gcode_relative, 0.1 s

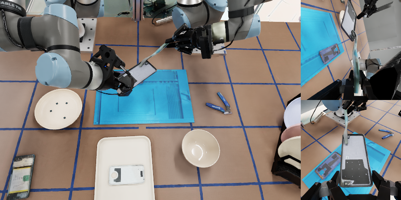R 451 -52 212, -41 50 -76, 77 64 0, 74. L 275 121 234, -13 -90 -42, -27 -37 89, 15. Camera 853 -12 814, -48 7 -88, 4 100 7

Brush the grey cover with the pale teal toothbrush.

T1 G91 G1 X0.0 Y0.0 Z0.0 A0.0 B0.0 C0.0 S33.2
T2 G91 G1 X7.4 Y-4.8 Z6.3 A0.0 B0.0 C0.0 S0.1
